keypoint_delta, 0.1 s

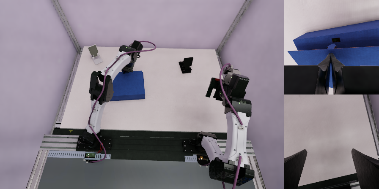R 401 700 412, 18 63 75, 97 0 -24, 85. L -114 813 640, -26 87 42, 92 35 -18, 0. Camera 930, 0 87 49, 100 0 0

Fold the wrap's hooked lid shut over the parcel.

R500499500496498503504499501 L501504498501503495501503495
